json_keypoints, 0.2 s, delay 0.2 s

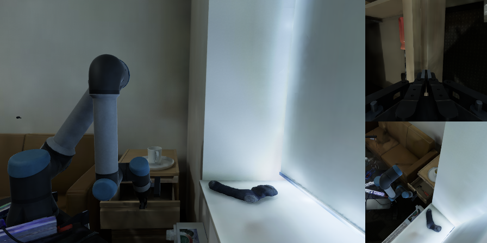R 432 -84 134, 40 34 -85, -64 -56 -53, 1. Camera -278 -852 670, 79 61 -13, 61 -79 2
{"arm": {"points": [383.7, -125.8, 235.7, 438.9, -78.6, 139.6, 425.3, -90.4, 128.3]}}

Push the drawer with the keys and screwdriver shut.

{"arm": {"points": [401.8, -110.2, 235.1, 456.5, -63.0, 138.7, 443.5, -74.3, 128.0]}}
